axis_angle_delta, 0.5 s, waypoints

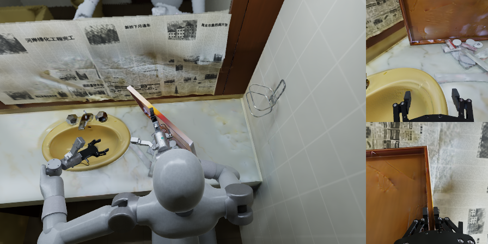R 482 125 344, 97 26 5, -8 11 99, 10. L 380 423 166, 59 -68 -43, -76 -65 0, 71. Camera -104 1 1320, 46 -3 -89, -6 -100 0

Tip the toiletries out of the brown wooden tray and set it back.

right position: -1.0 2.1 0.7; rotation: -0.52 -0.77 0.37 5.5; gripper: 0.0
left position: 0.0 0.0 0.0; rotation: 0.84 -0.28 -0.46 0.1
